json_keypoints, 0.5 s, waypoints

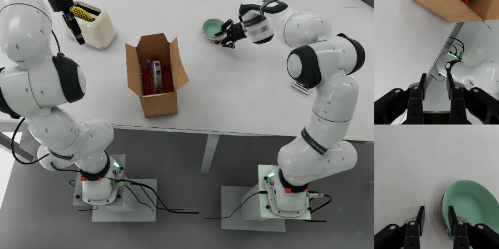R 641 -82 40, 17 73 -67, 94 9 33, 38. L 367 443 307, -43 -28 -86, -70 -49 51, 34. Camera -313 19 1129, 41 2 -91, 6 -100 1
{"right": {"points": [621.0, -169.7, 119.7, 613.8, -85.1, 30.2, 668.0, -79.7, 49.5]}, "left": {"points": [418.7, 476.8, 410.2, 348.1, 430.1, 321.0, 385.8, 456.5, 293.5]}}

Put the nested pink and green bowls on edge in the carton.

{"right": {"points": [630.7, -161.7, 111.0, 626.0, -76.8, 21.5, 680.4, -73.1, 40.8]}, "left": {"points": [418.8, 477.1, 410.7, 348.1, 430.7, 321.3, 386.0, 457.3, 293.8]}}
